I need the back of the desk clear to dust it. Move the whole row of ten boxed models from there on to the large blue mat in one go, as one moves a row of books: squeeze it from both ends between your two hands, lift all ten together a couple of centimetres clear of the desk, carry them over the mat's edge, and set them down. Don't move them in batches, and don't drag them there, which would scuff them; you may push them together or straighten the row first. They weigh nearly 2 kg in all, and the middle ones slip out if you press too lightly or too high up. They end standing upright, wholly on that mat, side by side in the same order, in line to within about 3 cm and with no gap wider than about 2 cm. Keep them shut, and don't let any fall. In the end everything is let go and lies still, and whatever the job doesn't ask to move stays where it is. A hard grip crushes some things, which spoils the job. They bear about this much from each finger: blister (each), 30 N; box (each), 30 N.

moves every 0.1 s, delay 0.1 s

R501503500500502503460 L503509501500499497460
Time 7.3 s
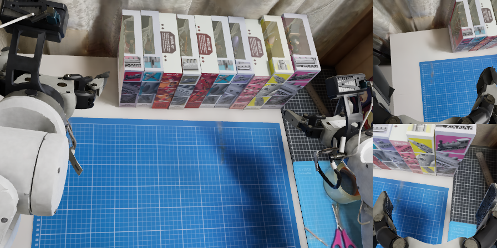C564 R607664339481559579597501522121e633658218 L486629327505558581600502493120e450638222

R502506501501503506460 L507519501500498493460
R504511501501504509460 L510531501498497490460e504505483
R506513501501504511460 L511537502498497488460e505506482
R505511501500504509460 L507531502498498491460
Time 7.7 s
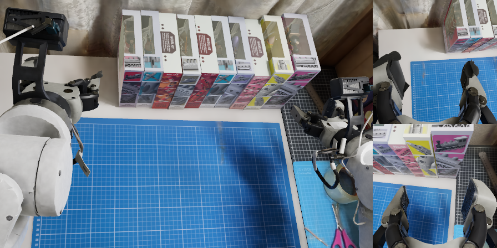C564 R608666340478554581598512518065e631659215 L489638328509557582599490496065e453641218

R506511502500503509460 L508532502498498490460
R506510504502503511460 L509533505499497489460
R508510503501503508465 L508530503498497491465
R507510503501502508479 L508530504498498490479
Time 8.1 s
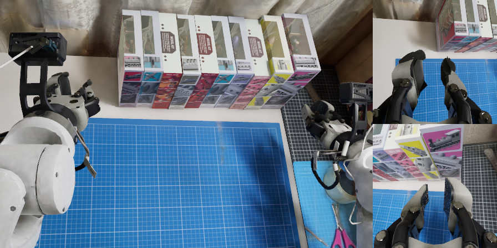C564 R611670341475549583596524515005e628659212 L492650330514557581597476500004e458645213

R507509505502501510500 L509533506498497488500
R508510504501501508500 L506531505498497490500
R508509506501500508500 L506530506499498491500
R508508508502499510500 L507533508499497489500
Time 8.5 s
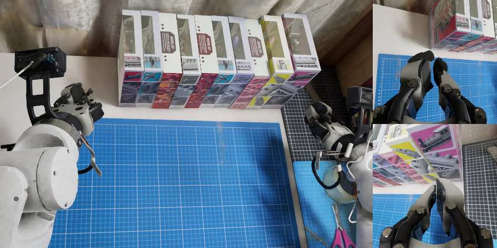C564 R613672343469543585592535516000e627659212 L496661332520556580593463503000e465649210

R509507507502500509500 L505530507498497490500
R510506508502500509500 L505529508498497490500
R509505510502499510500 L505531511499497489500
R510505510501499508500 L504529509499497491500
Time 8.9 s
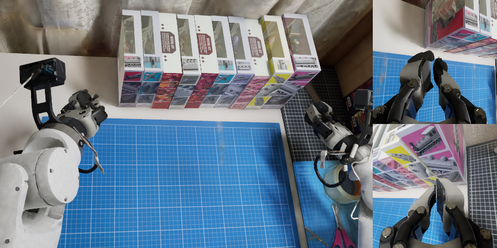C564 R616675346462535585586547519000e628659214 L499673336525554580586449507000e472651209

R511504511502498508500 L503529511499497491500
R511504513502497510500 L504531513499497489500
R512504511502498508500 L503528511498497490500
R511503511502497507500 L501526512499497491500
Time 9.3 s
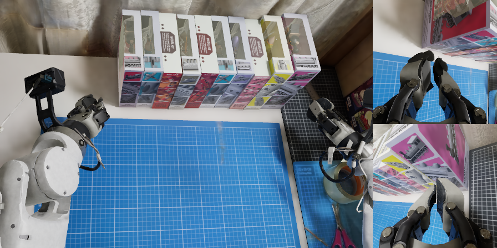C564 R619677349455528585579557524000e630659219 L501685340530553580578438512000e477653212

R510503512501496508500 L501524513500497491500
R511503512501497507500 L501524511499497492500
R509501509501498505500 L501518509499498494500
R507501507500498504500 L501514508499499495500
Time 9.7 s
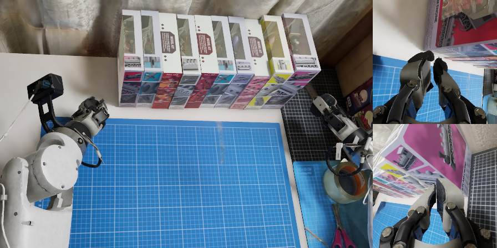C564 R623678353448521583572564528000e633659225 L502693344533550580570430515000e481654215

R505500507500498503500 L500511507500499496500
R505500506501498503500 L500509506500499497500
R504500504501498503500 L500507505500499497500
R504500504 L500505505
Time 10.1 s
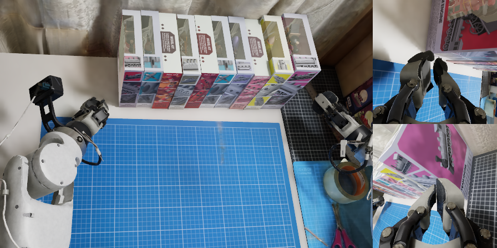C564 R624678355445518581568567531000e635658229 L503697346535549580567427516000e483654218

R503499504500499501500 L499505504500499498500
R503499504501499502500 L500505504500499498500
R503500503501499502500 L500506504500499498500
R502500503 L500504503
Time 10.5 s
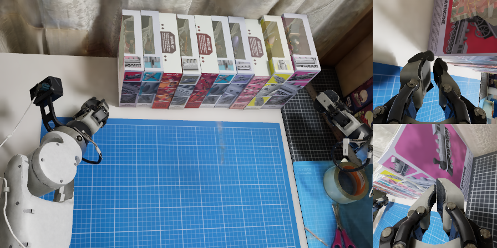C564 R625679356443516581566568532000e636658231 L503699347535548580565426516000e483654219

R502499502 L499501502
hold
hold
hold
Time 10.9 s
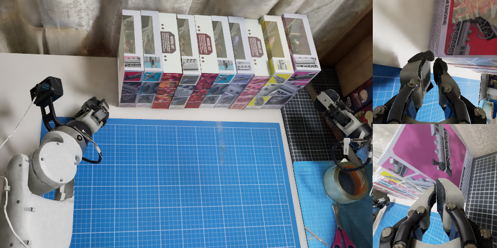C564 R626678356443516581566568533000e636657232 L503700348535548580565425517000e483654222

hold
R499499508 L498502515499499499500
R498499515 L496504530
R498499514 L497501528
R497499520 L498502528
R496500527 L498505532499499499500
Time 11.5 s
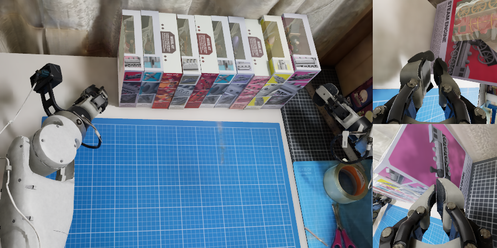C564 R625679362443516581566568532000e636656238 L502701358535549580564425518000e484652232

R495497531 L498503536
R495497534 L500501535
R494498537 L501502534
R495498529 L502501525
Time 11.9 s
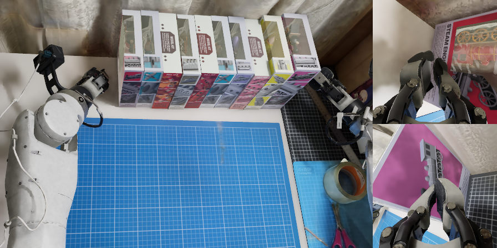C564 R624679375443516581566568532000e636652250 L502703372534549580563424519000e485647245

R495498524 L506500517
R494499523 L511501513
R493498518 L519500509
R493498512 L523500505
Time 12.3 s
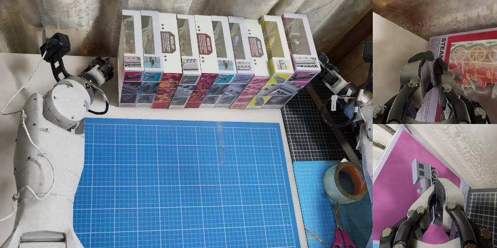C564 R622678384443516581566568533000e635648259 L506702377534549580563424519000e487643253

R494500505 L521501502
R494500502 L518501501
R496500501 L517500501
R498500501 L518500501
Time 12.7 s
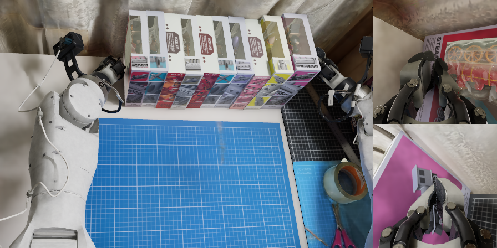C564 R621678385443516581566568533000e635647262 L511703378533549581563425520000e490642254

L507499500
L497497498
Re505499500 L494483498502504502500
Re506499500 L493469500505506504500
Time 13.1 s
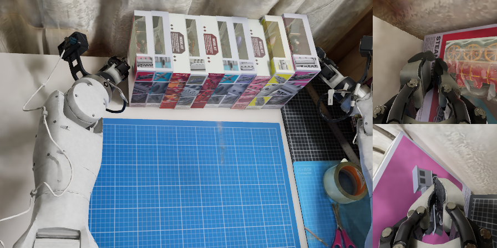C564 R620677386443515581565568533000e635646262 L512700378535549580563425518000e490643253

R500502499 L495465501506506505500
R500502499 L499468500505506505500
L502471499504505504500
L502474500504504503500
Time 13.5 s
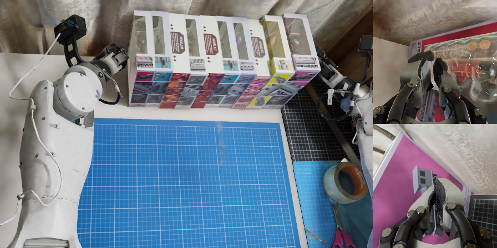C564 R620678385443516581566568533000e636646261 L511687378539545580568427507000e486644250

L501480499503504503500
L500490499502502502500
R497500499 L503495500
R493500499 L507498500500501501500
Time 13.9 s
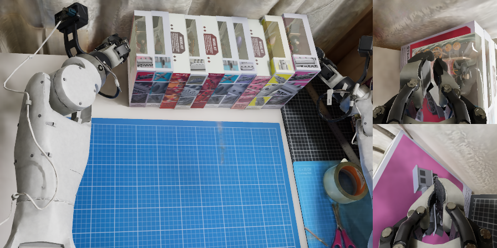C564 R620678385443516581566568532000e636647261 L512681378541543581570429503000e485645250

R490500499 L510498500
R489500498500499500500 L510498500
R493500499 L508499500
R494501499500499500500 L509499500501502500500
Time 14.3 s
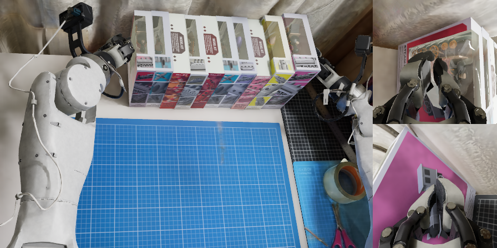C564 R617678385443516581565568533000e635647260 L514681378540543581571429503000e486645250

R493502499499498501500 L511498499
R493501499 L511499499
R492501498 L512498499
R490501498 L514498499500503499500
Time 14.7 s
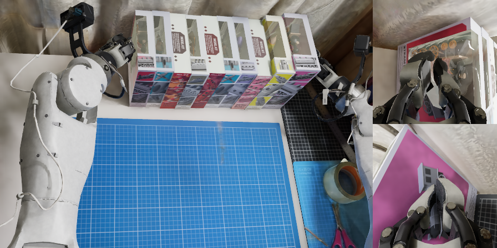C564 R617678385443516580565569533000e635647261 L514681378540543581571429502000e486645250

R490501498 L514498499500503498500
R491501498 L514498499500503499500
R490501498 L513498498
R490501498 L513498498
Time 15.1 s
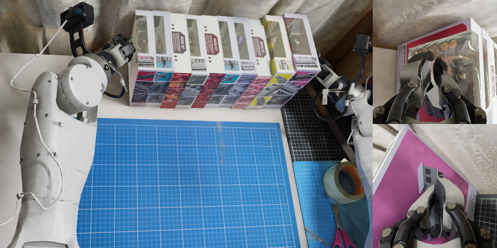C564 R617678385443516581565569532000e635647260 L514681378541543581571429502000e486645250

R490501498 L513498498
R490501498 L513498498
R490501498 L513498498
R490501498 L513498498
R488501497 L515498498501503498500
R485502497500497500500 L518497498501503498500
R483500497501496501500 L520495498501504498500
R480499497501496501500 L523494499501504498500
R481495498501496501500 L523490500502504498500
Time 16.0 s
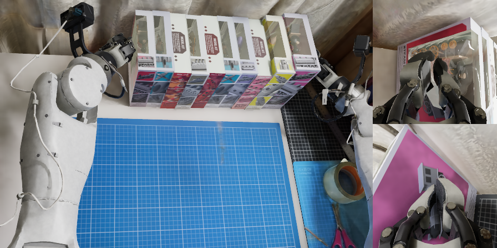C564 R617678385443516581565568533000e635648260 L514681378541543581571429502000e486645250

R481491499502496501500 L524486501502504497500
R481486499502496502500 L523481501503504497500
R482480499503497502500 L523475502503505497500
R480476498503497502500 L520471501503505498500
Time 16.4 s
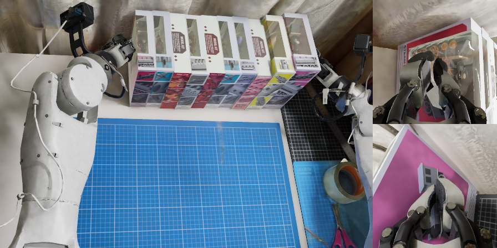C564 R617676385443517581566568532000e634648259 L515680378541543580570429503000e486645249

R476477496503496502500 L516470500504504498500
R468480492503496502500 L509472496504504498500
R466483490502496502500 L506477492503504497500
R469487491502495502500 L509481495503504497500
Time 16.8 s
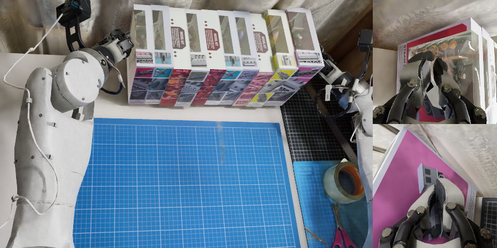C564 R614671383444516581566568532000e633650256 L511675377541543581571429502000e485645248

R471488492502496502500 L512483496503504498500
R472488492502496502500 L512483495503505498500
R470487492503496502500 L510483495503504497500
R472489493502496502500 L513484496503504497500
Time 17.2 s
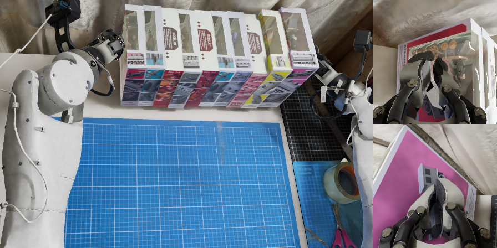C564 R610670382444516581566568532000e632652253 L508673375541543581570429502000e483646246

R475490494502496502500 L515485498503505498500
R475490494502495502500 L515485498503505498500
R474490494502496502500 L515484498503504498500
R474490494502496502500 L514484498503504498500
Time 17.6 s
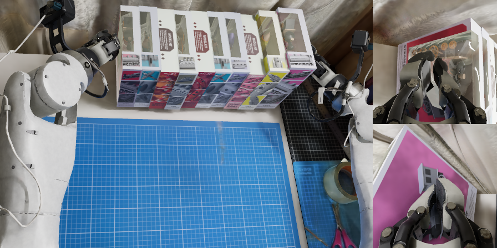C564 R608669380444516581566568532000e631653252 L506673374541543581571429502000e481647245

R474490493503496502500 L514485498503504498500
R476491495502495502500 L516486499503504497500
R478491496502496502500 L518487500503504497500
R479491498502496502500 L520487500503505498500
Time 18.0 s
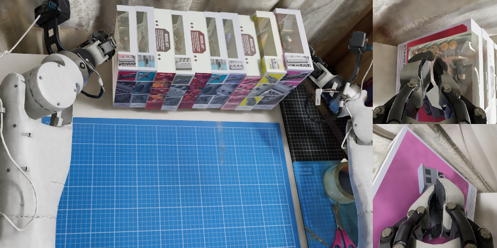C564 R607669379444516581565568532000e630654251 L504672373540543581570429503000e481647244

R479490498503496502500 L520487500503505498500
R479491498502496502500 L520487501503505498500
R480490498502496502500 L520487501503505498500
R480490497502496502500 L520487501503505498500
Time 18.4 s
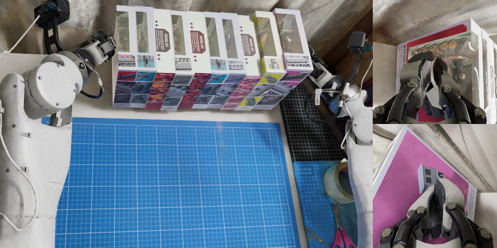C564 R607669379444516581566569532000e630654251 L504672373541543581570429502000e481647244

R480490497503495502500 L520487501503504498500
R480490498503495502500 L520487501503504498500
R480491498502496502500 L520487501503504497500
R480489498503496502500 L521487501503505497500
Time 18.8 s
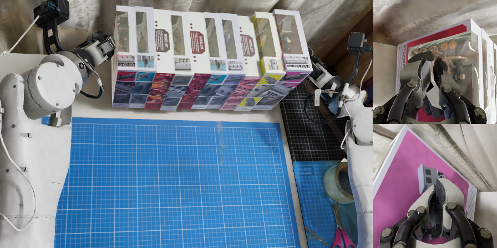C564 R607670379443516581565569532000e630654250 L504672373540543581570429502000e480647244

R479489493503496502500 L521487496503505498500
R478489488503496502500 L520487492503505498500
R477491478502496502500 L519488481503505498500
R476491470502495502500 L518488474502504497500
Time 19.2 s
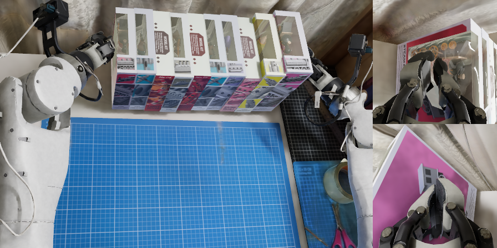C564 R606669376444516581566568532000e630655246 L503672369541543581571429502000e480648240

R476492463502495502500 L517489467502504497500
R476492460502496503500 L516488464503505497500
R477492469502496503500 L517489472503505498500
R477492468501495503500 L517490472502505498500
